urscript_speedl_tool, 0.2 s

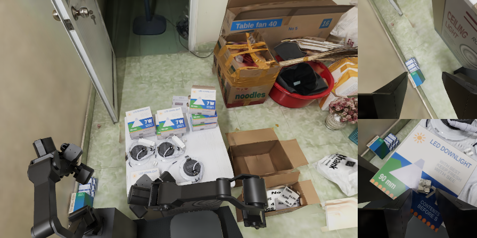R -128 869 227, -34 85 39, 71 -4 70, 32. L -428 813 316, -6 90 43, 88 25 -40, 48. Camera 929, -1 83 55, 100 1 0

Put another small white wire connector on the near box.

speedl(in_tool([0.038, 0.024, -0.033, 0.01, -0.05, -0.05]), a=5) # right
rq_move(160) # right
speedl(in_tool([0.000, 0.000, 0.000, 0.00, 0.00, 0.00]), a=5) # left
rq_move(107) # left
